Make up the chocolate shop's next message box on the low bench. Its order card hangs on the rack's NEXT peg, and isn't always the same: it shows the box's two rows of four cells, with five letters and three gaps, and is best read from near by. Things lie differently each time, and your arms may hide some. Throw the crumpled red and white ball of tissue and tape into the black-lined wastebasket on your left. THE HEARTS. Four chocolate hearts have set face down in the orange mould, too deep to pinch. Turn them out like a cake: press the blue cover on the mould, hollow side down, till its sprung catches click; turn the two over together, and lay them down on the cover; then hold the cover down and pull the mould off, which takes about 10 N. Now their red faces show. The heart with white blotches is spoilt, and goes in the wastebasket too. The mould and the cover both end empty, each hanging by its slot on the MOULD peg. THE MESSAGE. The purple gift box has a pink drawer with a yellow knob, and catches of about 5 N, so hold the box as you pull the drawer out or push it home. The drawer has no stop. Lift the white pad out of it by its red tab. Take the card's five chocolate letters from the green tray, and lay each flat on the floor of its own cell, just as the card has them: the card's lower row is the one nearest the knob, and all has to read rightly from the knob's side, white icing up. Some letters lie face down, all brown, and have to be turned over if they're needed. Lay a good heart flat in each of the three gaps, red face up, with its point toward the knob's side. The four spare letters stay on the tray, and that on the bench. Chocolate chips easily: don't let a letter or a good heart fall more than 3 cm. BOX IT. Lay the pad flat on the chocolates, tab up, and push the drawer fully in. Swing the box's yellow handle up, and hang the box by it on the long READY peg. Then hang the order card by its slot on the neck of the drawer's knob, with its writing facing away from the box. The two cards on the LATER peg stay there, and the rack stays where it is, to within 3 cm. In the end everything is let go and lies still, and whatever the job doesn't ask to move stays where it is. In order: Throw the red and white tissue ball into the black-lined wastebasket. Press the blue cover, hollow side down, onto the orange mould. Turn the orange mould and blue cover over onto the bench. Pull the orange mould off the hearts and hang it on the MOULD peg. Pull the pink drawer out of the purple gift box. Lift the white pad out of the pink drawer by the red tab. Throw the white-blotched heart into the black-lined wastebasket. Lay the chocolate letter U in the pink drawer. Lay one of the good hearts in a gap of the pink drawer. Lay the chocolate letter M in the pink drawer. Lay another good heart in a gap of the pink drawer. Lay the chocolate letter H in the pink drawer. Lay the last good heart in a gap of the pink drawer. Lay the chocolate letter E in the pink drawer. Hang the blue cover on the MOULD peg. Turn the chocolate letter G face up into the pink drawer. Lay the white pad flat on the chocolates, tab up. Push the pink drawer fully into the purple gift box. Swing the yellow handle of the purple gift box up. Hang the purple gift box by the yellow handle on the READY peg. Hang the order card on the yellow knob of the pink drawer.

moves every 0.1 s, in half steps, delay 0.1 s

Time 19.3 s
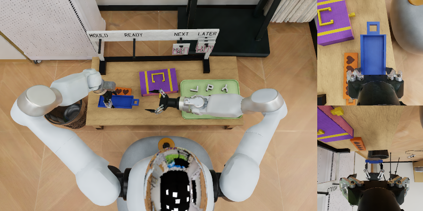C573 R477794347405526517483500402102e608710312 L436812353522597496487499401078e395671300

R480508509e501534491 L507474511501508494490
R497504505e514526485 L500490507
R506502506
R507502504
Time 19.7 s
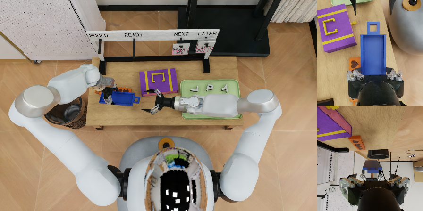C573 R472795348405526517483499402102e606714313 L437807355526597495482500402078e395670299

R507502504
R507502504
R503502502
hold
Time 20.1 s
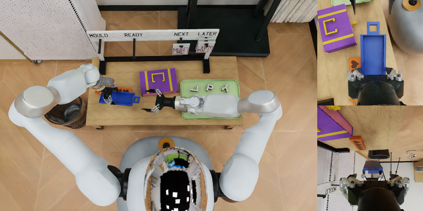C573 R473795348405526517482500402102e606715312 L437807355526597495482500402078e395670299

hold
hold
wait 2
R481506505
R461512506
